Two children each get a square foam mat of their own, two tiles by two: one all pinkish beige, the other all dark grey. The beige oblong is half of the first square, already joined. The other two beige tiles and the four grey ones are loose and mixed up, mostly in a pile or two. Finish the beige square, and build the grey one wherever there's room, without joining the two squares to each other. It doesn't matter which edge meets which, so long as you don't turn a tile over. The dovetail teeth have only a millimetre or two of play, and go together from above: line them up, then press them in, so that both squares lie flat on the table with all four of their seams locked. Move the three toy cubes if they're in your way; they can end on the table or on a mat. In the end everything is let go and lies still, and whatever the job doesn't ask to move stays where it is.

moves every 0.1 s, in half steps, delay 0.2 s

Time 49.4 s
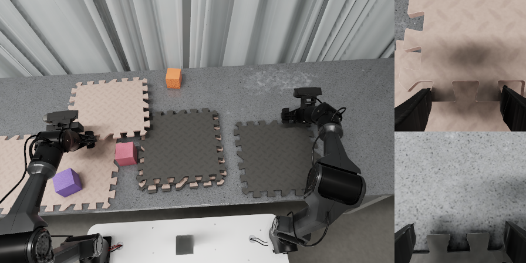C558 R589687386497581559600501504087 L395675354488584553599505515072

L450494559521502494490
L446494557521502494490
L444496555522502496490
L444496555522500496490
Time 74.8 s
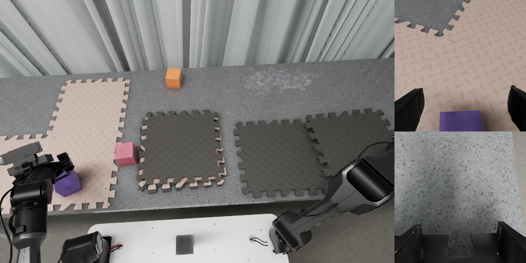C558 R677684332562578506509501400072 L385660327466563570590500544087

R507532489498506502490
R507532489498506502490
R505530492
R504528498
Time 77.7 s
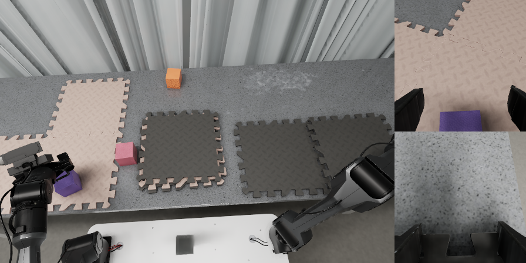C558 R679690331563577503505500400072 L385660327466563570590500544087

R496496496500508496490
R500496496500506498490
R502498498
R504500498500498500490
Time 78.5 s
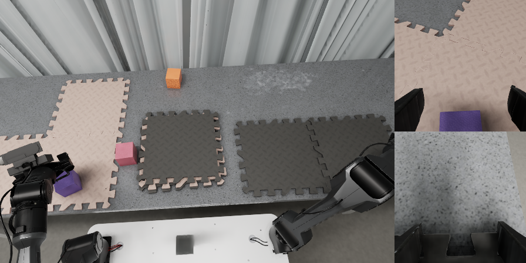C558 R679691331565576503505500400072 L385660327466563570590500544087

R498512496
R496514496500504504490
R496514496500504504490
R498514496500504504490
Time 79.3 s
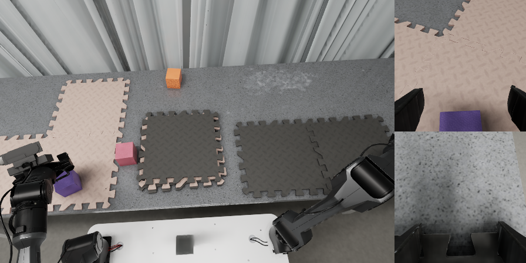C558 R679693331563577503505500400072 L385660327466563570590500544087

R500508496
R500506496
R500504496
R500502496
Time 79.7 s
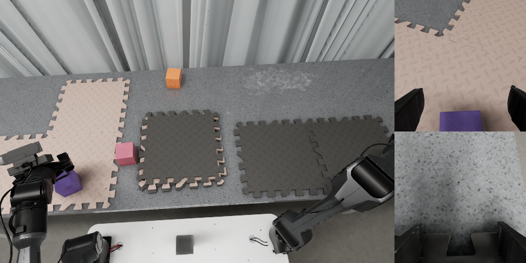C558 R679694331562578503505500400072 L385660327466563570590500544087

hold
hold
R500496498
R500496498
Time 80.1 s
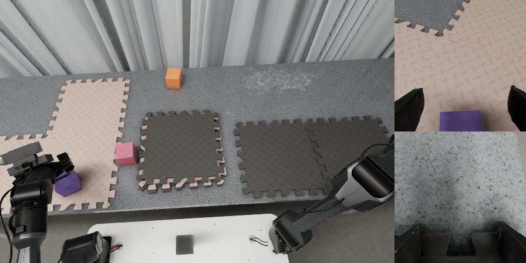C558 R679695330562579503505500400072 L385660327466563570590500544087

hold
hold
R500498500500500498517
R500498500500500498517
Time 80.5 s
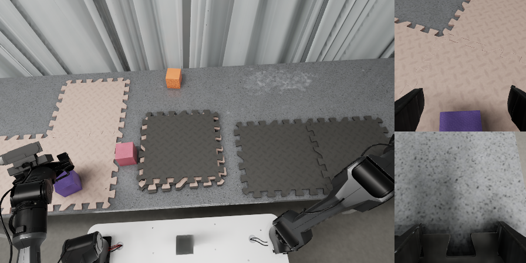C558 R679694330561579503504500400072 L385660327466563570590500544087

R500498500502502498512
hold
hold
hold
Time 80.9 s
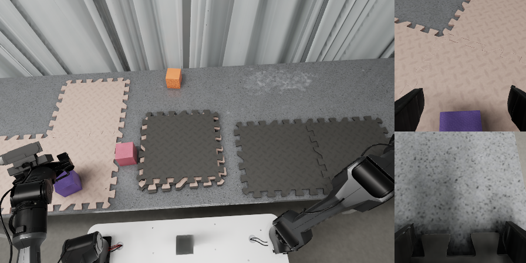C558 R679694330561579503504500400087 L385660327466563570590500544087

R500484500
R498468502
R487462525500494502500
R477462548500488502500
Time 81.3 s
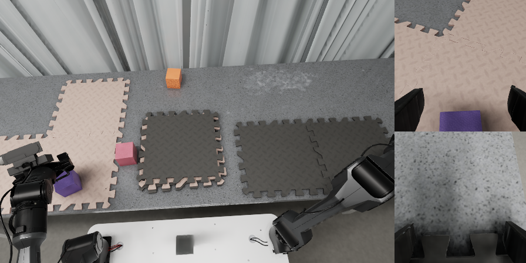C558 R679693330562578503504500400087 L385660327466563570590500544087

R467472567500484502500
R458480582500480502500
R455486584500480504500
R453486584500480504500
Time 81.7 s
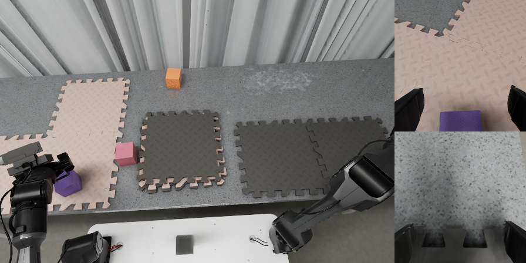C558 R676688336562578506509500400087 L385660327466563570590500544087

R452488582500480504500
R448492581500480504500
R446496579500480504500
R444498579500480504500
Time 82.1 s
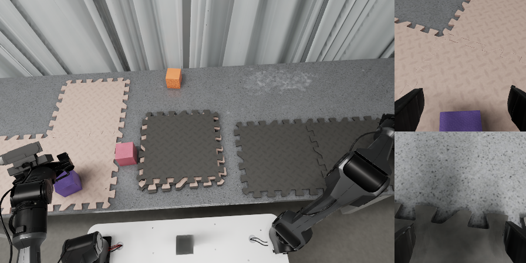C558 R670685349560579512519500402087 L385660327466563570590500544087

R442498577500480504500
R440500576498480504500
R438502574498480504500
R437502572498480504500
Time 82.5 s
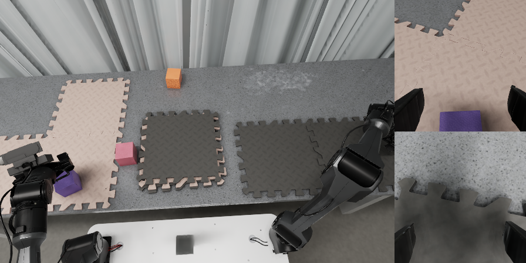C558 R660683362558579519531501405087 L385660327466563570590500544087

R435502570498480504500
R433502568498480504500
R431502567498480504500
R429502565500480504500
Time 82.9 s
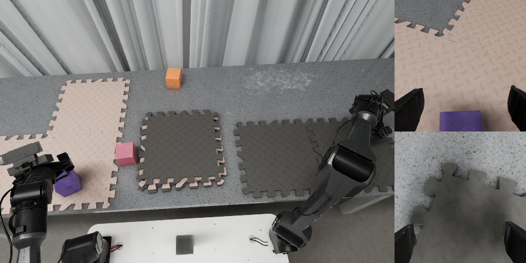C558 R652682371556580524539500408087 L385660327466563570590500544087

R425502563498480504500
R424502561498480504500
R422502558498480504500
R422504557498480504500
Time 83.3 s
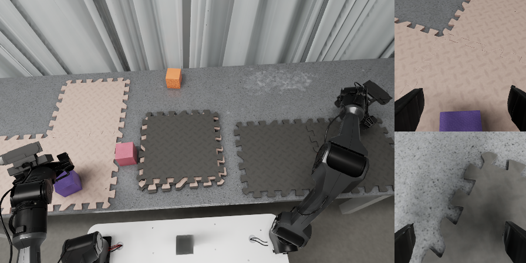C558 R641682381552580529549500413087 L385660327466562570590500544087

R420504552498480504500
R419504550498480504500
R417504548498480504500
R415504548498480504500
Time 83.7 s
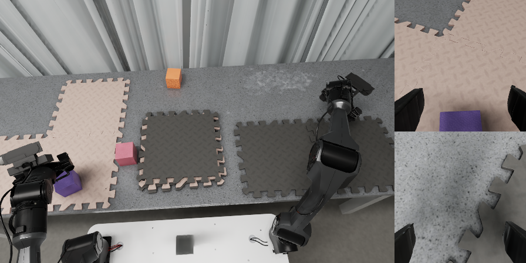C558 R629681389548581534557500418087 L385660327466562570590500544087

R413504546498478504500
R413504542498478504500
R412504539496480502500
R412504537496480502500
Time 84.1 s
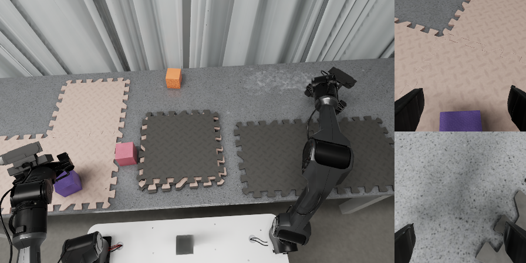C558 R617681396544581539566501425087 L385660327466562570590500544087

R408504535498480502500
R410502531498480504500
R409502529498480504500
R407504527498480504500
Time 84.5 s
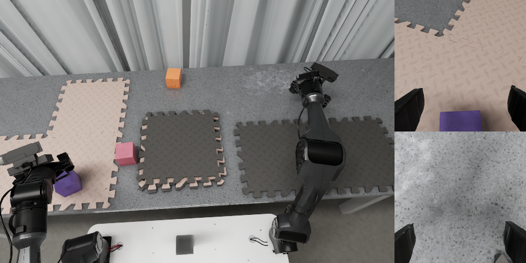C558 R603680402539582543573500432087 L385660327466562570590500544087

R405504523496480502500
R405504521496480502500
R406504517496480502500
R406504515498480502500
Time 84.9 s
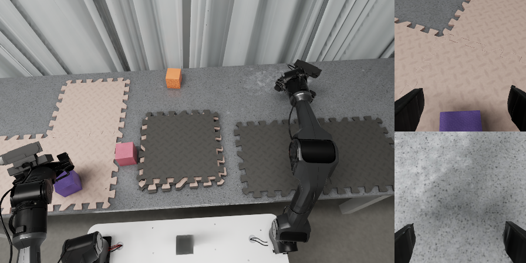C558 R589680406534582546580500440087 L385660327466562570590500544087

R404504513498480502500
R404504511498480502500
R403506506496480504500
R403506504496480504500
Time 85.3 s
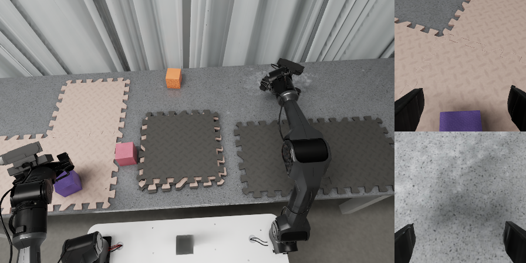C558 R575680408529582549586500449087 L385660327466562570590500544087

R403506500496480502500
R404506498496480502500
R404506494496480502500
R402504492496478502500
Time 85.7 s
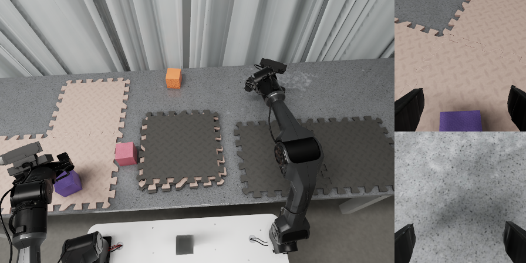C558 R560680408523583551591500458087 L385660327466562570590500544087

R404506490496480502500
R405506486496480502500
R403508484498480502500
R405508482498480502500
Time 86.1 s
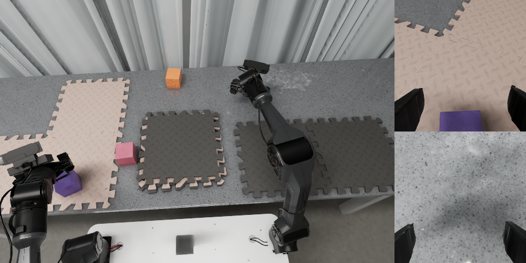C558 R544680407517584552595500469087 L385660327466562570590500544087

R405508480496480502500
R406508477496480502500
R408508475496482502500
R408508471496480502500
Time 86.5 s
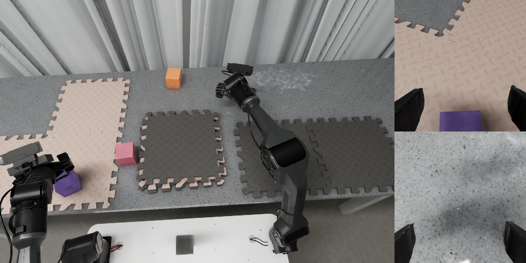C558 R530680404511584553598500480087 L385660327466562570590500544087

R409508469496480502500
R411510467496482502500
R419510468498482502500
R429508469498484502500
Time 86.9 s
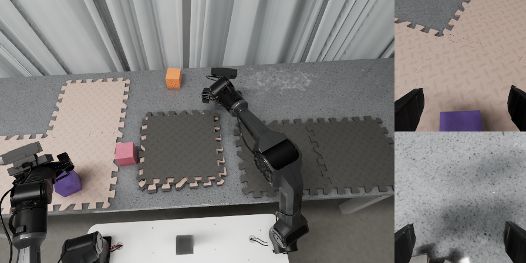C558 R518681400506585553599500489087 L385660327466562570590500544087

R441508472498488502500
R460508482498492502500
R465508484498494502500
R469508485496494502500
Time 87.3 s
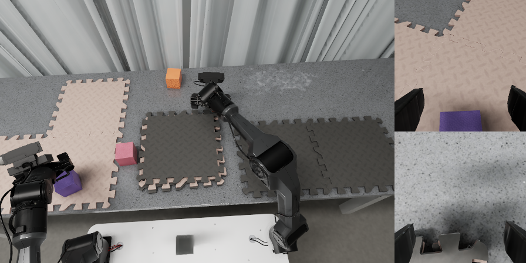C558 R507681396502585553600500497087 L385660327466562570590500544087

R467508485498494502500
R469506485498494502500
R473506485
R475506487498496500500
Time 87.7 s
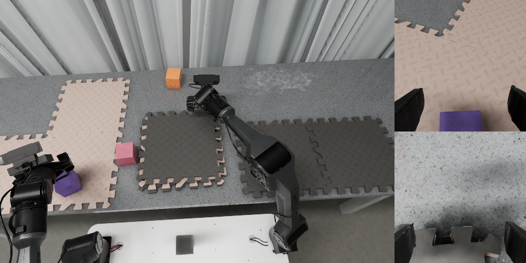C558 R504682394500585553600500500087 L385660327466562570590500544087

R475506487498496500500
R477506488498494500500
R483504490
R488504495
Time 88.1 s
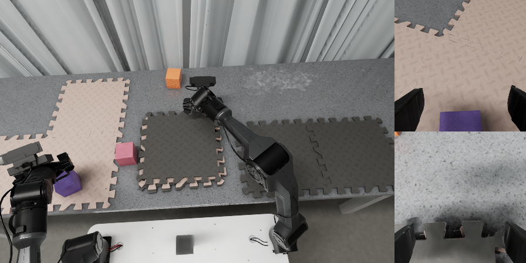C558 R500683393499585553600500502087 L385660327466562570590500544087

R492502497
R492502497
R492502497
R492502497
R494502497
R494502495
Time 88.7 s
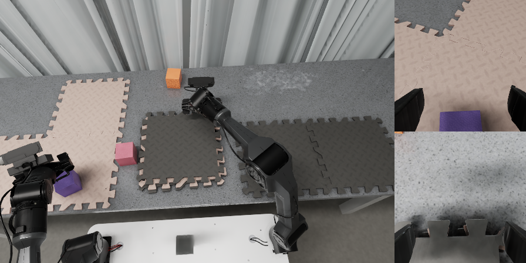C558 R500683392498585553600500503087 L385660327466562570590500544087

R496502498
hold
hold
hold
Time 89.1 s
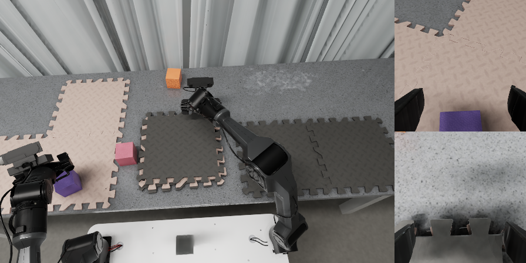C558 R499683392498585552600500503087 L385660327466562570590500544087

hold
R501510508
R498518516
R498526518
R500526520
R502520520
R504518519
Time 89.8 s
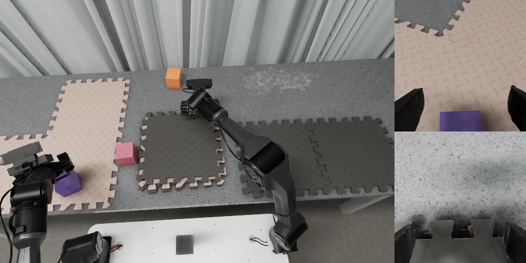C558 R498686393499586551600499504087 L385660327466562570590500544087

R507518513
R507520509
R507522507
R507520507
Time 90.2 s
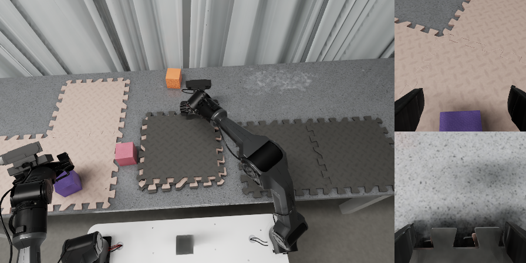C558 R497689394498586551600500505087 L385660327466562570590500544087

R507512509
R509506509
R509504507
R509502507
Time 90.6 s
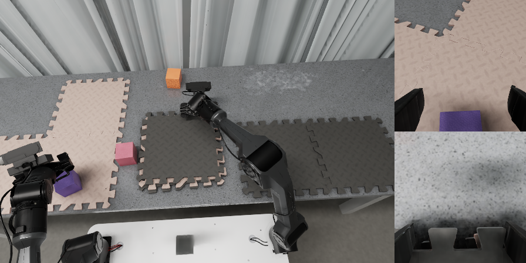C558 R497691394497586551600500505087 L385660327466562570590500544087

R509502507
R509500507
R508498505
R504498502
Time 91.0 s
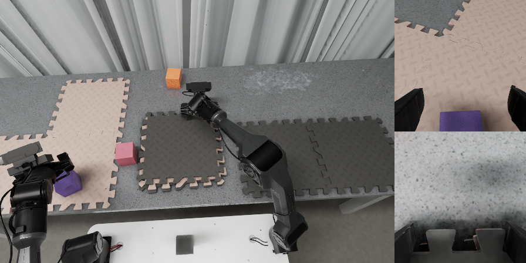C558 R498692395498586551600500504087 L385660327466562570590500544087

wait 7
R500500500
R500502500
hold
hold
hold
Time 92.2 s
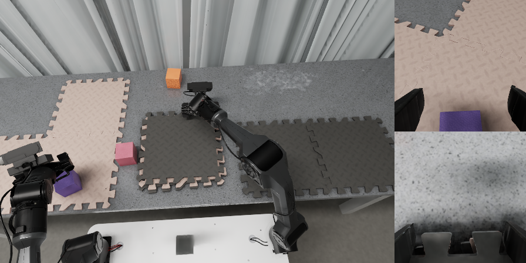C558 R498692395498586552600500504087 L385660327466562570590500544087

hold
R500490500
R500480500
R500468500
R502458500
R500468500
R500482498
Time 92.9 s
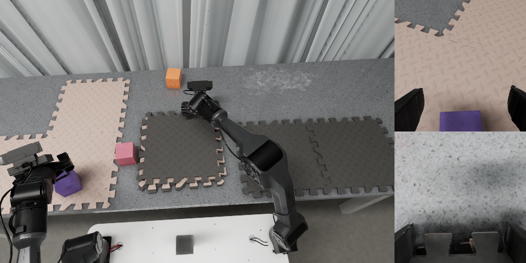C558 R498689396498585553600500504087 L385660327466562570590500544087

R500494496
R500496496
R498496496
R498496496
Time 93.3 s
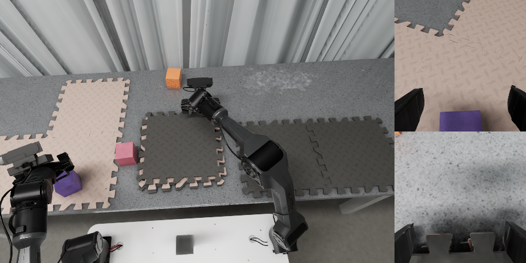C558 R498687396498585553600500504087 L385660327466562570590500544087

R498496498
hold
hold
hold
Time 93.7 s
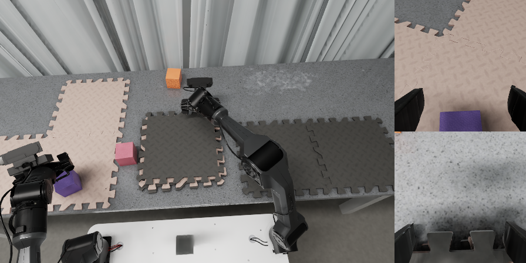C558 R498687395498585552600500504087 L385660327466562570590500544087

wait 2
R500512500
R500520500
R500526500
R500528502
R500526502
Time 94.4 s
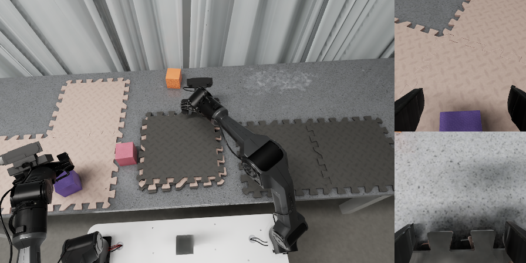C558 R498688395498586551600500504087 L385660327466562570590500544087

R500524504
R500526504
R500526504
R502522504
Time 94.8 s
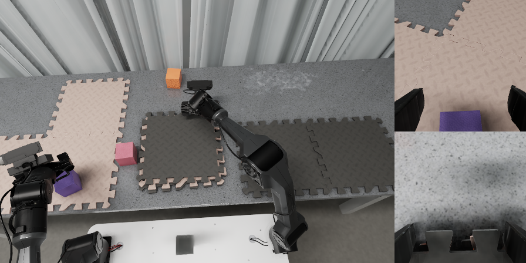C558 R498690395497586551600501504087 L385660327466562570590500544087

R502518502
R502516502
R502514502
R502512502
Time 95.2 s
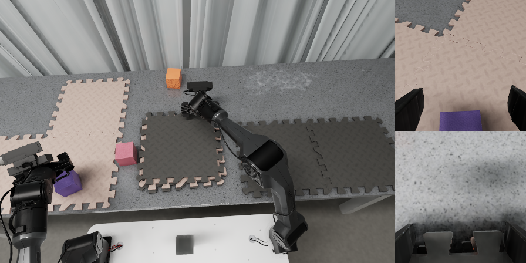C558 R498691395497586552600501504087 L385660327466562570590500544087

R502512502
R500510502
R500508502
R500506500
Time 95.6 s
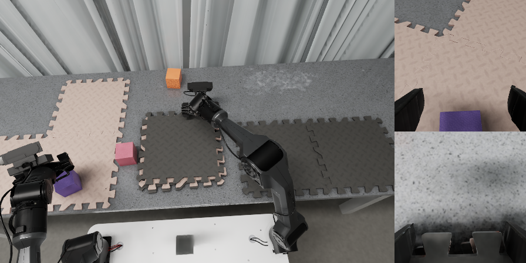C558 R498692395498585552600501504087 L385660327466562570590500544087

hold
hold
hold
hold
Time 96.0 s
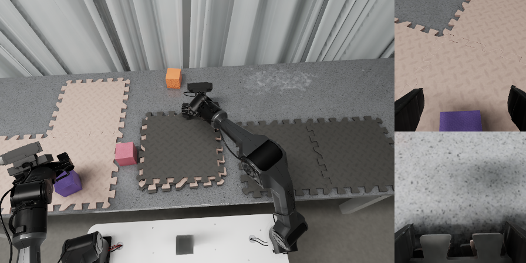C558 R498693395498585552600500504087 L385660327466562570590500544087

R500500500500500500474
R500500500500500500474
R500500500500500500485
R500500500500500500489
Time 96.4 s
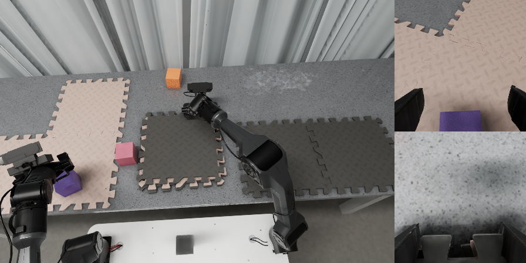C558 R498693395498585552600500504075 L385660327466562570590500544087

R500500500500500500489
R500500500500500500489
R500490500
R500482500
R500470498
R500458498
R498464500
R498472498
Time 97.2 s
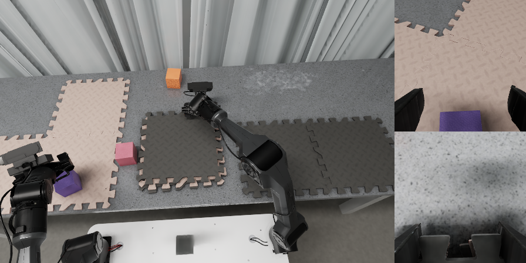C558 R499692396499585552600500503073 L385660327466562570590500544087

R496482498
R496486498
R496486498
R496486498
